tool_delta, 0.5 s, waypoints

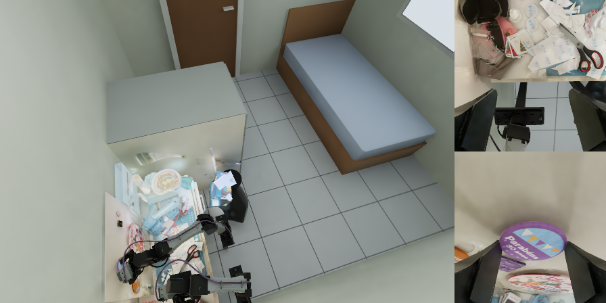R -524 1252 89, -92 27 -29, -39 -51 77, 75. L -204 1265 -11, -46 87 -14, -26 2 96, 87. Camera 1583, 0 85 52, 100 0 0

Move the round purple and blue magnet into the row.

R523472489493503454459 L500500500
